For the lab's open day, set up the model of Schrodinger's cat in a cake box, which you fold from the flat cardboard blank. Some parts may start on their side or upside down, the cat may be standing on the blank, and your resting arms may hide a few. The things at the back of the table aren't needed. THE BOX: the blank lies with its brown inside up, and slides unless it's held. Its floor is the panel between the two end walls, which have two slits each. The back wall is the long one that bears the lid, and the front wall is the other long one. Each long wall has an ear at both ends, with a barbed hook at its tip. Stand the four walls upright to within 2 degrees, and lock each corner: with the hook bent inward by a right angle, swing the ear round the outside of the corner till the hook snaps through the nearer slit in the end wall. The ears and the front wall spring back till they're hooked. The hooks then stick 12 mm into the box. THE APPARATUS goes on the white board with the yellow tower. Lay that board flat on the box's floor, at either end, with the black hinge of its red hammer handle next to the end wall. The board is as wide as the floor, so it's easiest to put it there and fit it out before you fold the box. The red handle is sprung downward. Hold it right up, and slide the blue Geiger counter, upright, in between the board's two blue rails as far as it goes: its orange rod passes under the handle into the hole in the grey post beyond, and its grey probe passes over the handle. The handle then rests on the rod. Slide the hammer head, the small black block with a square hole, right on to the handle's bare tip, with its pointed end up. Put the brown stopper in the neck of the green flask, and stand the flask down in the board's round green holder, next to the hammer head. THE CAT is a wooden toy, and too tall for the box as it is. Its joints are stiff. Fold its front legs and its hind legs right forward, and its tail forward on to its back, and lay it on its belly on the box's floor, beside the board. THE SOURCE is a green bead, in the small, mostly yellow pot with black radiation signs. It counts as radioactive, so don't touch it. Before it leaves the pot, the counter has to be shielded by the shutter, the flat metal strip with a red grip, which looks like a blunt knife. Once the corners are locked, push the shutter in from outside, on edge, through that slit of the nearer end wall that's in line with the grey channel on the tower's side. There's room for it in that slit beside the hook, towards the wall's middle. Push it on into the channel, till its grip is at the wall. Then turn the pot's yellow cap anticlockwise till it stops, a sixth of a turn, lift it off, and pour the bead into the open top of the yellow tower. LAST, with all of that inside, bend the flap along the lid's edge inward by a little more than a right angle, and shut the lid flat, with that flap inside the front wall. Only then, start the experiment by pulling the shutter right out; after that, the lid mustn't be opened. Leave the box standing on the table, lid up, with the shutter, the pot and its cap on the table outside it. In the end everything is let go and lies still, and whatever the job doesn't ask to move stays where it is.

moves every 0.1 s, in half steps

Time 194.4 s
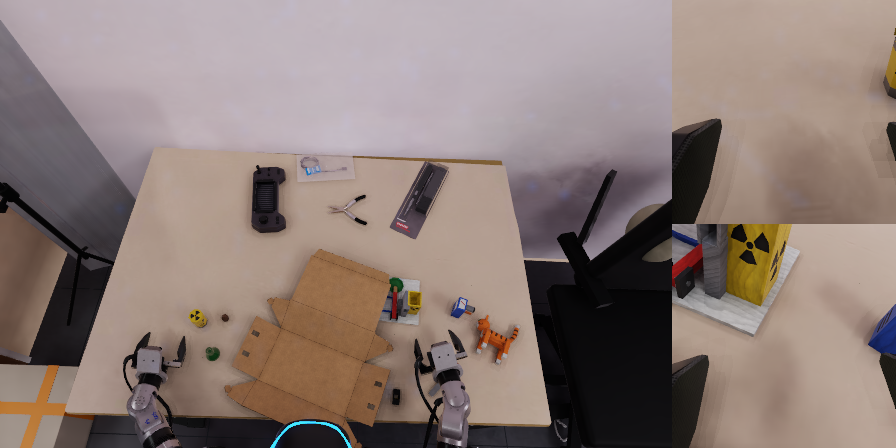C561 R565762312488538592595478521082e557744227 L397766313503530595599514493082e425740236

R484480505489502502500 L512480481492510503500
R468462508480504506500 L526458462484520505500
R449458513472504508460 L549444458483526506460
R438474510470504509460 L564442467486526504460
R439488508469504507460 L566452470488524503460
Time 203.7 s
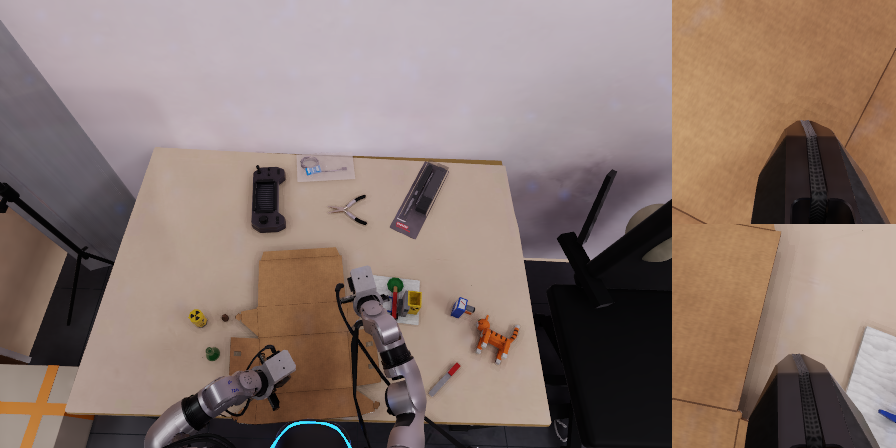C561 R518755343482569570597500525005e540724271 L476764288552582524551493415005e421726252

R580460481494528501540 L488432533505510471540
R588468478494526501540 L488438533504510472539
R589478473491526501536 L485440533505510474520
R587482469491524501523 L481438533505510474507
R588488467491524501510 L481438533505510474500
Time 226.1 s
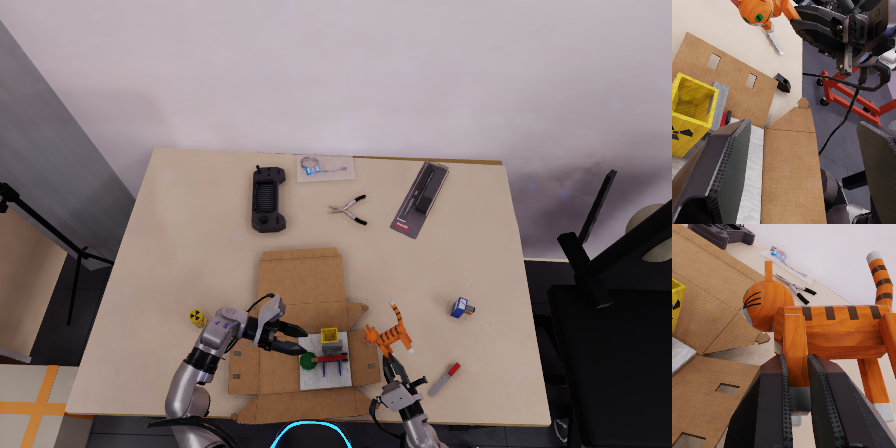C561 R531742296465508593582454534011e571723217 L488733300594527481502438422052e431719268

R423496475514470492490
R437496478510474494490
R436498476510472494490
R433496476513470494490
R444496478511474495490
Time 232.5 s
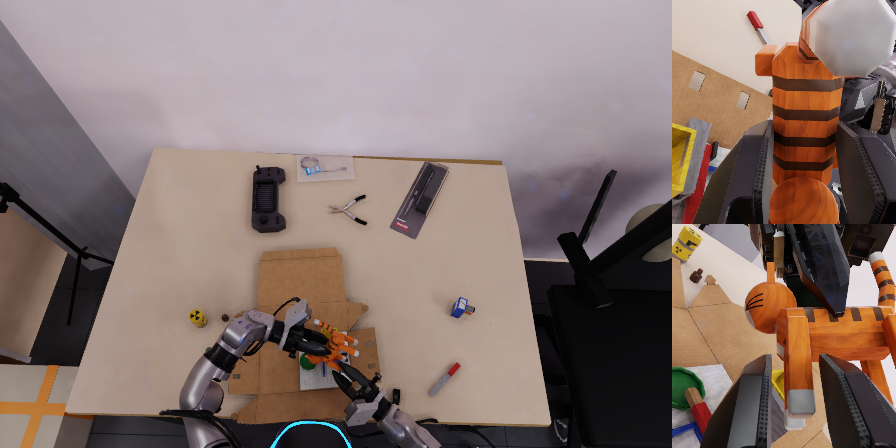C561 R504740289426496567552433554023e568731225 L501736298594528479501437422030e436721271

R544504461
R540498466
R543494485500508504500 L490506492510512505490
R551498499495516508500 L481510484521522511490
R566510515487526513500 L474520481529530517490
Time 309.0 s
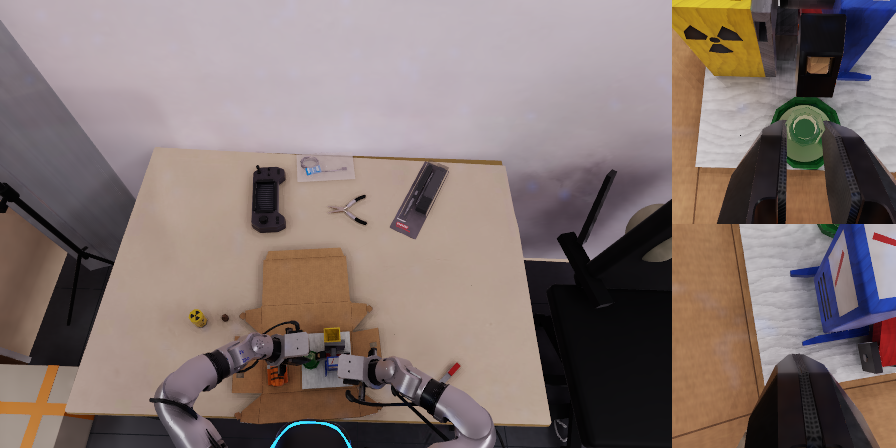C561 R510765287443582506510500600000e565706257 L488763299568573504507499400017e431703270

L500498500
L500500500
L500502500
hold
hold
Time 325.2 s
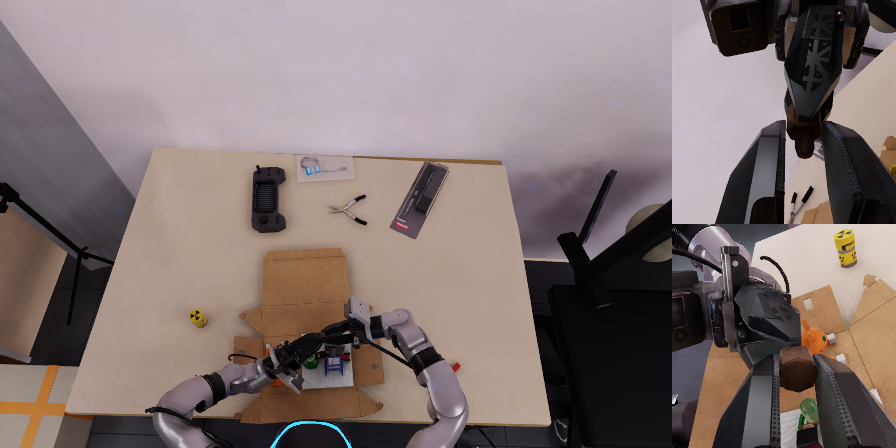C561 R495734304404525490500538593017e555711267 L496733304585475546543584466023e426718264

L500500500500500500511
hold
hold
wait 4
L474508485
L449516471
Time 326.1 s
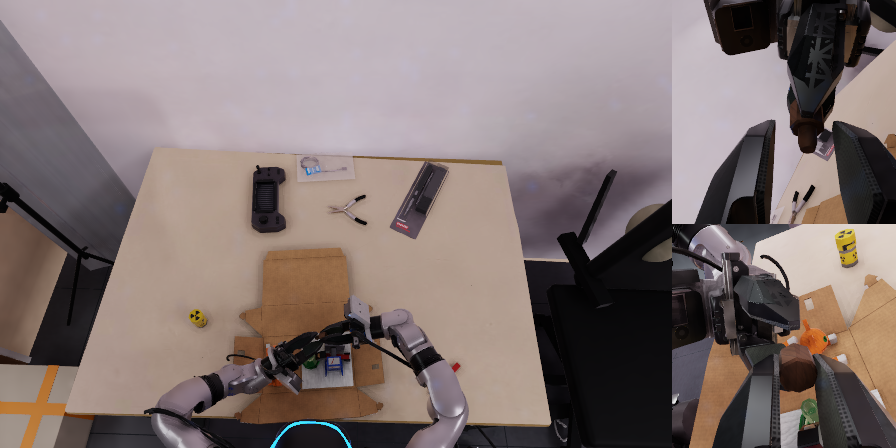C561 R495734304404525490500538593017e555710267 L493733303585475547543584467028e426718263

L457516473
R498508497506494487490 L464516473491506501500
R494518494514490473490 L461518475483508503500
R492530491516486462490 L451524481471512506500
R492538491516486457490 L455526485463518509500
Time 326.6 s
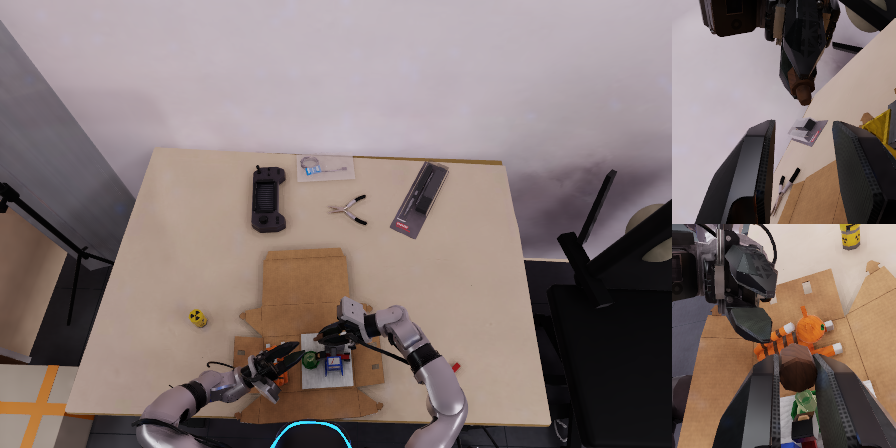C561 R493735303409538487499531595017e553707268 L484736299588482544538582458028e421715259

R493540493516486457490 L457522491458518508507
R493540493516486457490 L455518495458516508507
R493540493516486457490 L455520495458516508500
R493538493516486457490 L453520496458516508500
R496538493516486457490 L451518497458514508500
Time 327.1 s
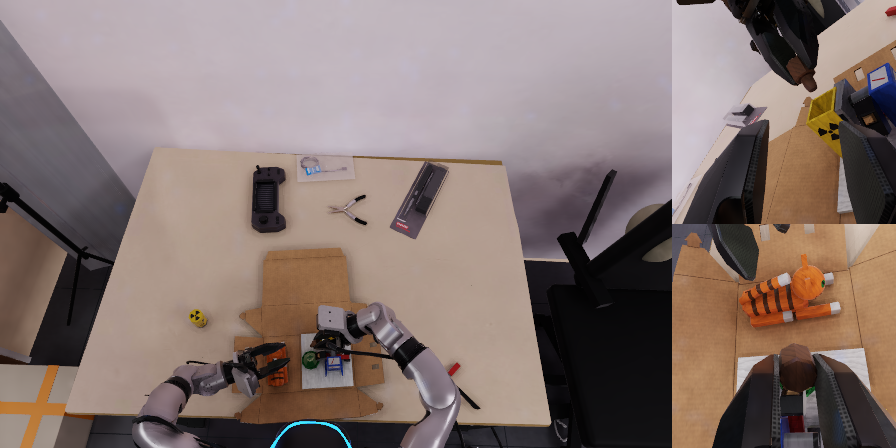C561 R491741301426565483495519598017e548702271 L476740297595500532524568430035e421712259

R497538495517486456490 L452518495456514509500
R498538497517486456490 L450520496456514509500
R498536497517486456490 L448522497456512509500e506504506
R498536497518486458490 L443522500460510511500e495510492
R501534497517488459490 L442514505462506507500
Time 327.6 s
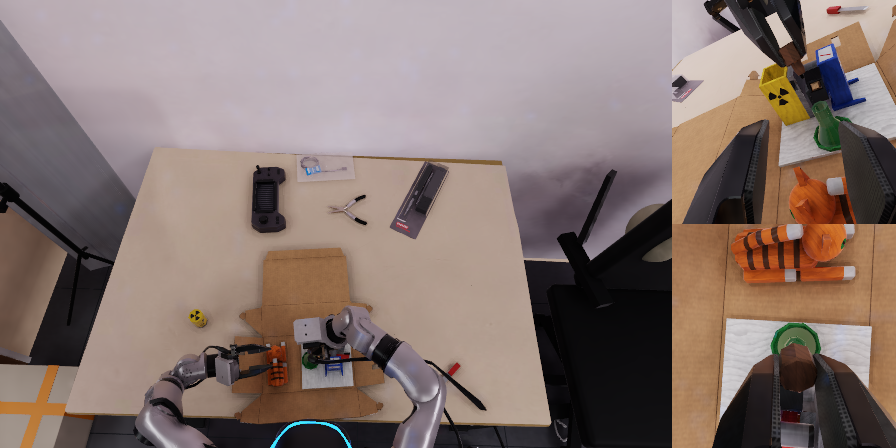C561 R489747299451586485486510599017e541697274 L466744295598515516508544410035e422711261

R503524501513492471490 L467506507473506503500
R505520504512494474490 L468506506478502502500
R505518504511496476490 L471510502480504506500
R501518502511494476490e477502505 L471510502478504507500
R505518504511496479490 L473508503481504507500e493512488
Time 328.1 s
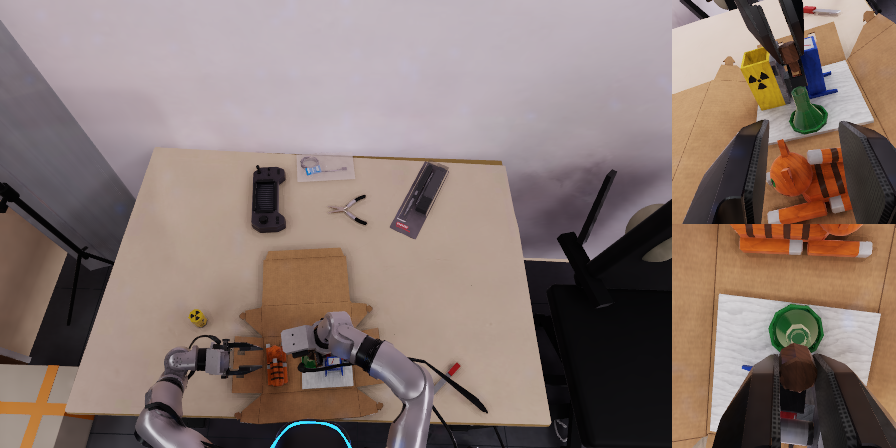C561 R488751298468594489482505598016e535695275 L461745295598519507501529404035e422712261

R501510506509496487490 L482508502486502504500e492514486
R502512503509496485490 L488506503495500503500
R500514504512494481490 L495500503
R499518503513492475490 L496504500
R504514507511494479490 L494506499
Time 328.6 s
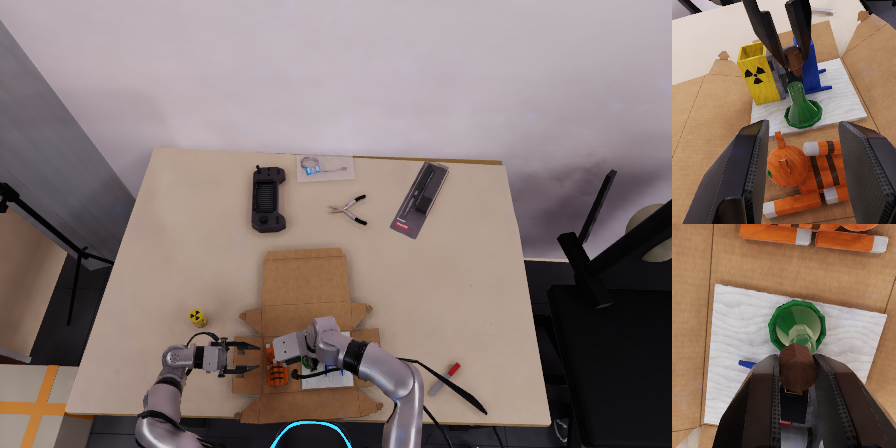C561 R487753297480598492476503597016e530695275 L460745295598520505499526403035e421714259

R505508508509498487490 L494506499
R507504512506502494490 L496504500e495506492
R505504508 L496504500e495506492
R504502510
R504502510 L499496503
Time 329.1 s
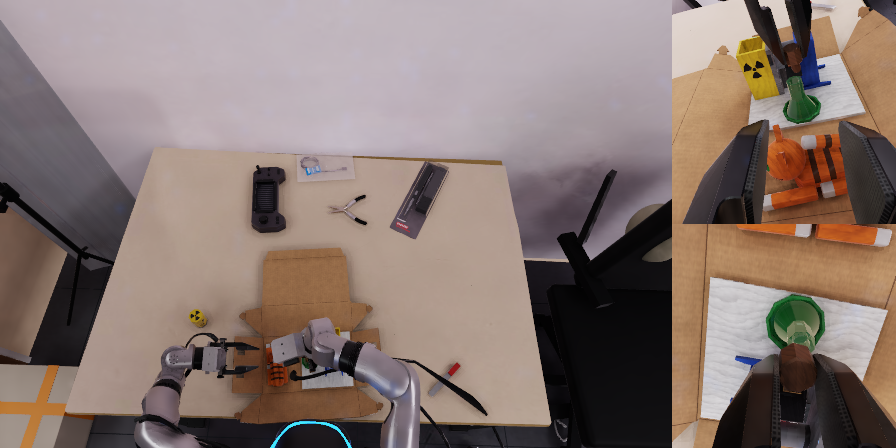C561 R488754297483598494476502597016e529695276 L460746295598521505500525403035e421715258

R503502508
R502502503
hold
hold
hold
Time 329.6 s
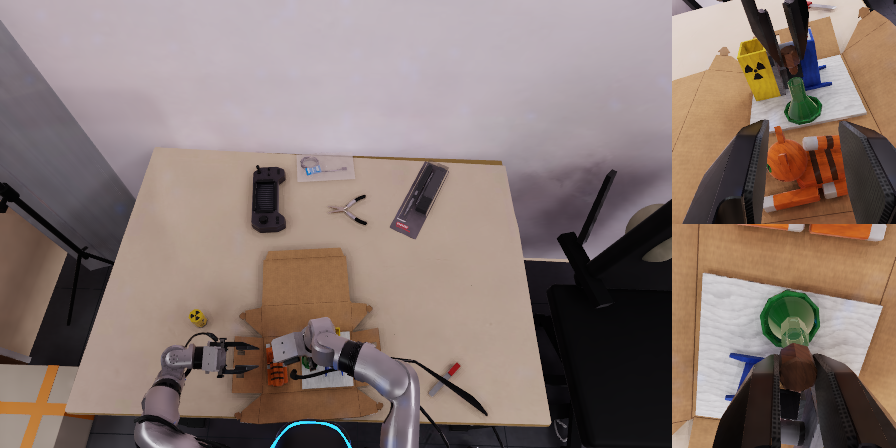C561 R488754298484599495476501597016e528695276 L460746295598521505500525403035e421715258

hold
R497504499503500498490
R493508500504500495490
R494506499
R496502500
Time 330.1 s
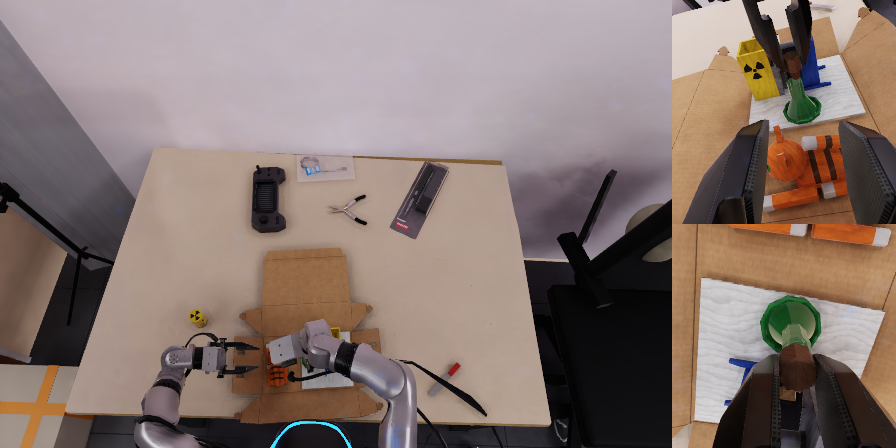C561 R487755298486599497476500597016e527696276 L460746295598521505500525403035e421715258

R500502504
R499506503
R501510502
R500514500
R500516500
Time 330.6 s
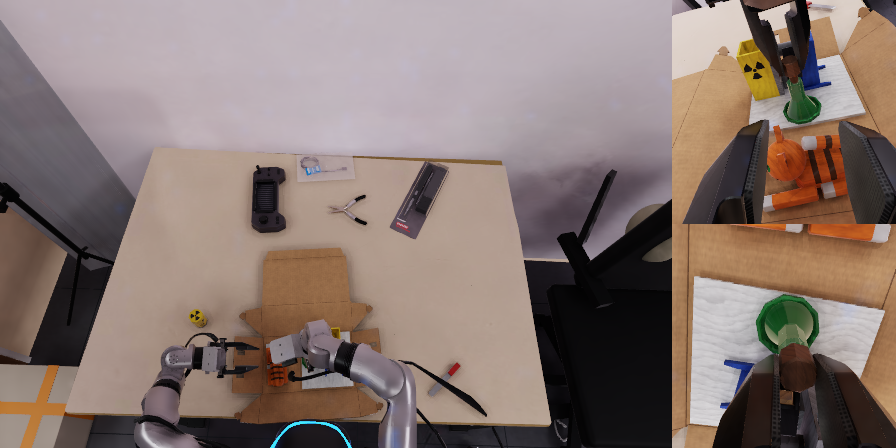C561 R487757298486599498476499597016e527697276 L460746295598521505500525403035e421715258

R500516500
R499520498
R499518498
R499512498
R499506498
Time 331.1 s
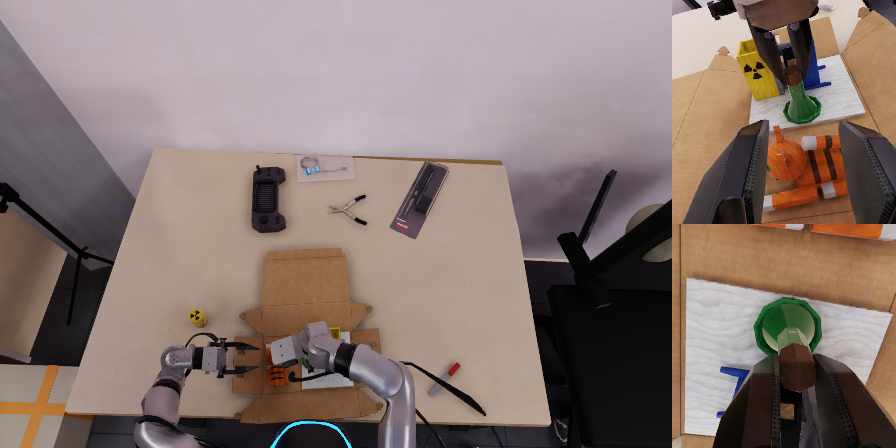C561 R487759298486599498477499597016e527698276 L460746295598521505500525403035e420714258

R499506498
R499506498
R499506498
R499506498
R499504498
R499504498
R499502498501498502514 L501494487506510510500
R499500498501498502513 L503488475511520521500
R500500496500500500509 L504488465516528530500
L506496461516530530500
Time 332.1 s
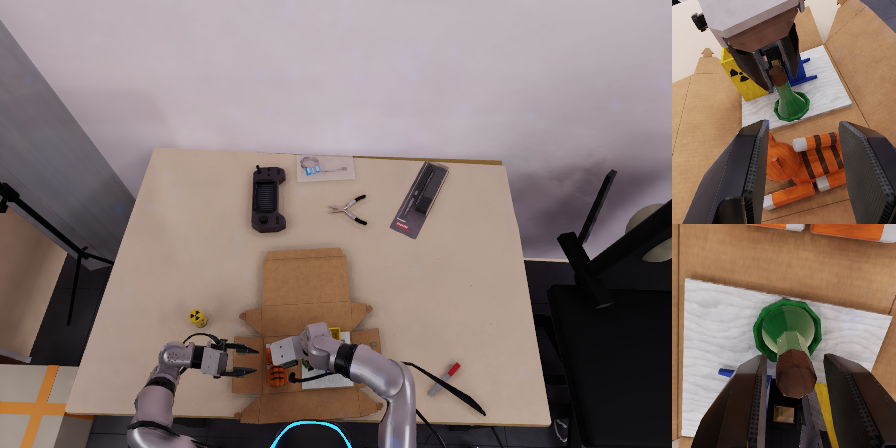C561 R487760298486599499476498597028e527698276 L460743292595532498487532406035e419709257

R504470500500500500500 L506502464516530530500
R508442497 L505506466516530530500
R515438498501484497500 L504508472516530530500
R517454494502472496500 L501512476516530530500
R526472496505462492509 L499516479516530530500
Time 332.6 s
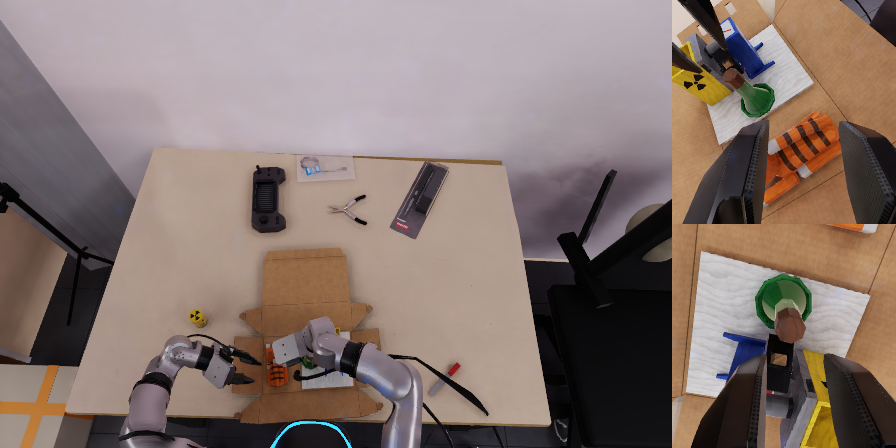C561 R490750299487599500467496594029e530692275 L460744286583553484460538417035e419703256

R532478499509460492509 L496516482518530529500
R537484498510458489505 L493516488518530529500
R541488498511456491500 L490516492521530529500
R545494500510456489500 L490518495521530529500
R548498501511456491500 L488518496520530528500
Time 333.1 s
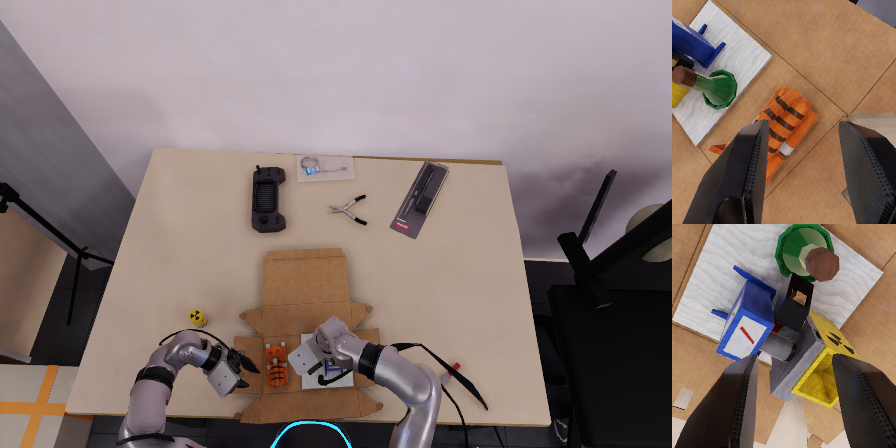C561 R499748299493600504440492580036e538688272 L458748283565573477435536433035e420700257

R549502500510456489500 L484516501520530528500
R551502499510456489500 L483516503521530527500
R553506498510456489500 L481514507521532527500
R554510499510456489500 L480516510520532528500
R554514499510456489500 L479514515520532528500
